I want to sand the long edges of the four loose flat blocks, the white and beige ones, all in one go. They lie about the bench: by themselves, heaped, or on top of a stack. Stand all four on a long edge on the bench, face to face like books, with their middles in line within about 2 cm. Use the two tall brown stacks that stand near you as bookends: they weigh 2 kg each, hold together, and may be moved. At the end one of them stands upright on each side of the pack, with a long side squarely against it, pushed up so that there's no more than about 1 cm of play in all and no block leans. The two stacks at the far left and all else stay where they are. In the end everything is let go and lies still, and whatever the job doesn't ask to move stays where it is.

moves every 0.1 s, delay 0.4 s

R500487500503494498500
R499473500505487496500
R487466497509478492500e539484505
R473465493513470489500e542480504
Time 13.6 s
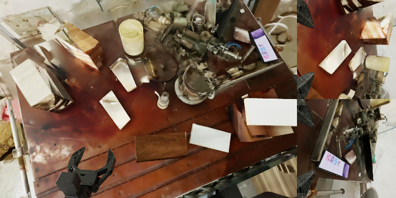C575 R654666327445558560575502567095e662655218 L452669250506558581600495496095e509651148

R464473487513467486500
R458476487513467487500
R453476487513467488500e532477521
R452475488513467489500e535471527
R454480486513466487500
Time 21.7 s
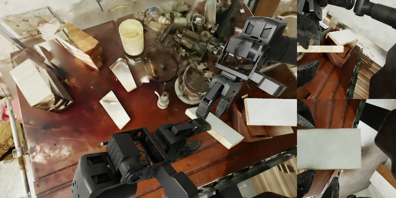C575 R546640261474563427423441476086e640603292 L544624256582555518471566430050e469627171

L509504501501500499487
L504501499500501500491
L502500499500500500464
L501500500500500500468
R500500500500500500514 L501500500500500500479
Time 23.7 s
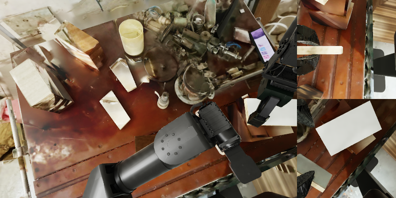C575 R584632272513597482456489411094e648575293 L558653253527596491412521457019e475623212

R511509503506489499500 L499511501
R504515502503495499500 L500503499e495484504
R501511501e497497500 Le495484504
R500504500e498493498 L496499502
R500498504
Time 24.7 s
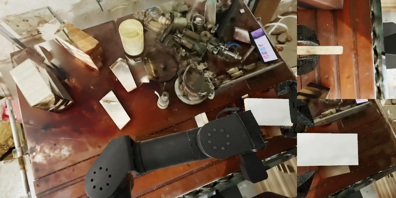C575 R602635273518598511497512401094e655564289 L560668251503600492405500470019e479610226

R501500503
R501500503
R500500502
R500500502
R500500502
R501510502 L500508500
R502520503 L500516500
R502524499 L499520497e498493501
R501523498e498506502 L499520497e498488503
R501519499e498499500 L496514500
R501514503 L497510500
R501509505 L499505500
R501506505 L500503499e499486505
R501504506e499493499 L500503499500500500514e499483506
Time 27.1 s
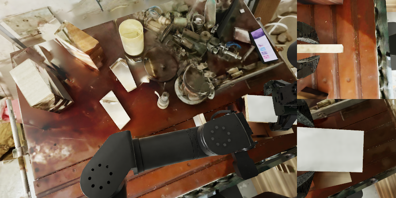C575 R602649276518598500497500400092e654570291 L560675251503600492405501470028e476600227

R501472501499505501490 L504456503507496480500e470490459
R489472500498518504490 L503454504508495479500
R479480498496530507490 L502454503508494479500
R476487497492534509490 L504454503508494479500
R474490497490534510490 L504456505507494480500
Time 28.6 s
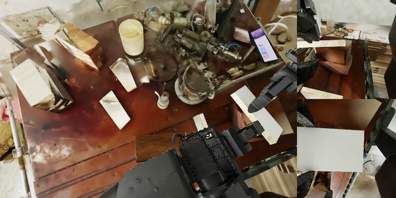C575 R578635273461579453431441459092e674577284 L569618257574562526446577467047e457592188

L501502499
L501502499
L501502499
L501502499
L500502500
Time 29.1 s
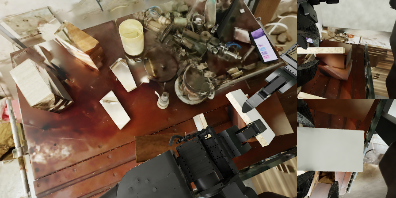C575 R575636272457576451430438465092e676580283 L570619258575560527448579466049e457593187

L500502500
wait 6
L506506504499502499500
L512512509498504498500
L514514509498503498494
L514513508499501499494
L513512506499500500488
L512510505499500500491
L507506503500500500488
L502502501500500500491
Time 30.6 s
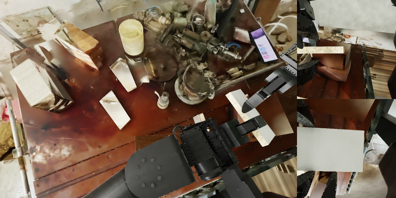C575 R575636272457576451430438465092e676580283 L575624261577559523449579467047e458597193

L500500501500500500464
L500500501500500500468
R500499500500500500514 L500500500500500500479
R500499501 L500500500500500500483
R507489505 L500500500500500500483
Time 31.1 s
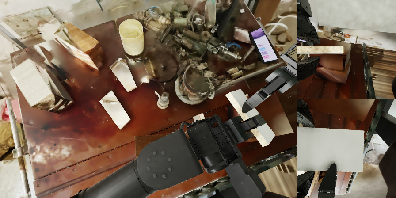C575 R575636272457576451430438465092e676580283 L579627263577560523449579467027e460599198

R513480509 L500500500500500500483
R516475513 L494505493498503505490
R517476514 L488509487496505511490
R513481512 L478506474493509520490
R509487509 L469504461491512528490
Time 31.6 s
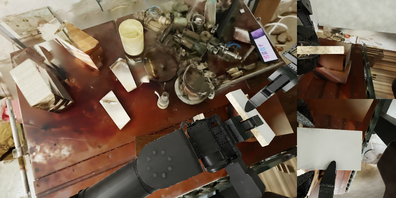C575 R576633272457576450430438465094e676579283 L579627263577560523449579466018e460599198

R505494504 L461506473492510532490e507485526
R502499502 L457511487493507533490e512488532
L462522498495504530490
L464535503496503529490
L479544501496502519490
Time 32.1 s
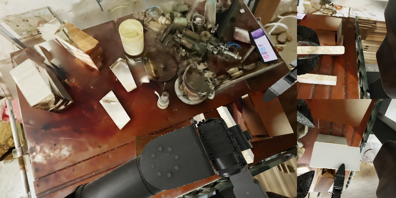C575 R583623277457576451430438465094e679576281 L566633249553585502420550466018e461594204

L493547500497501510490
L498545497497501506490e505505508
L500540496498501503490e504502506
L498528499
L499521499
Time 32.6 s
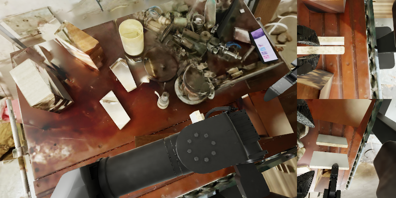C575 R583623277457576451430438465094e679576281 L549649249508599493405506469018e467593217

L500511499
L500504499e501496502
Le501495502
L499498502
L499498502
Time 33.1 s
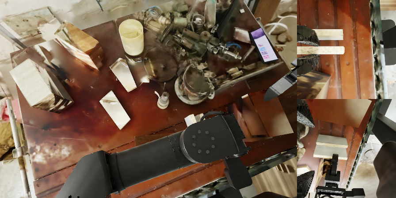C575 R583623277457576451430438465094e679576281 L549666248504600491405501470018e469596219

L499498501
L500499501
hold
hold
L499499501
L499499501
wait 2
L500507501
L500515501
L500519498
L501518498
L501514498e502500503
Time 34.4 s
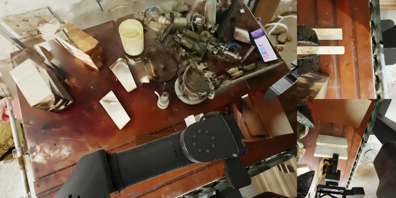C575 R583623277457576451430438465094e679576281 L549667248504600491405501470018e469595219

L501510498e502498504
L499504500
L499504500
L499503500500499501514
L499503500500499501511
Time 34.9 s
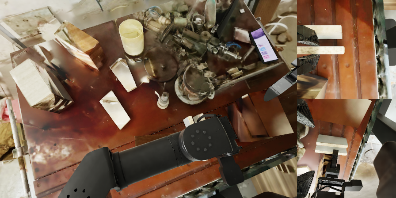C575 R583623277457576451430438465094e679576281 L549674248504600491404501470018e469597219

L500502499499500500509
hold
L500485499
L501469499
L500454503
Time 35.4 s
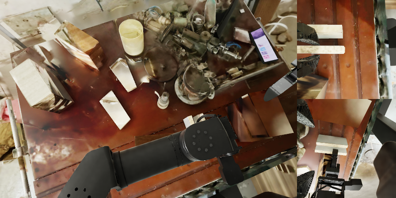C575 R583623277457576451430438465094e679576281 L549675248504600491405501470026e469596220

L499448504
L497443506503500499500
L496440507504500498500
L480447519505501497500e490472482
L465455530506501496500e487477475
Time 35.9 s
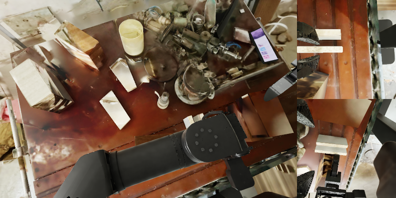C575 R583623277457576451430438465094e679576281 L549661247504599489405500470028e468591219

L450473540505499496500
L445488543505500495500
L441505540503498495540
L439514535502496497540
L439524527500494498540
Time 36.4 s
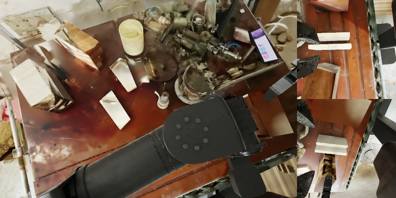C575 R583623277457576451430438465094e679576281 L537635257509599496404508474028e464581212

L440530522500493499540
L441537516498492501528e499508497
L442540512497490502517e500508500
L442543508497489503507
L446545506496490503500
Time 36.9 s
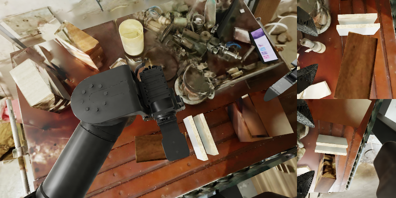C575 R583623277457576451430438465094e679576281 L510640273514599501405513471071e461585206

L449546504496490503500
L451544505496489503500
L460539503496489503500
L470536503497490503500
L486529501498494501500
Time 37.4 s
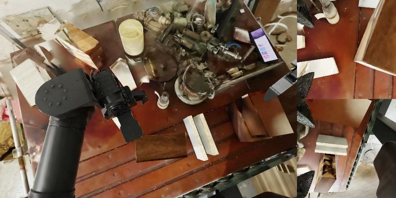C575 R583623277457576451430438465094e679576281 L480661279508600500411507456095e462590207

L498523499499496500500
L502513499
L502505499
hold
hold
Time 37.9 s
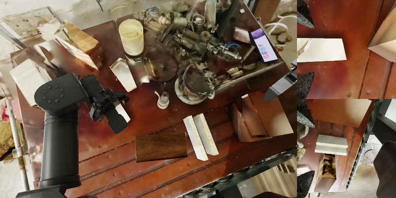C575 R583623277457576451430438465094e679576281 L464678281503600496418501442095e465596212

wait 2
L500511500500500500494
L499522500500500500494
L500524499499500500494
L501520499
L502517500
L502516499
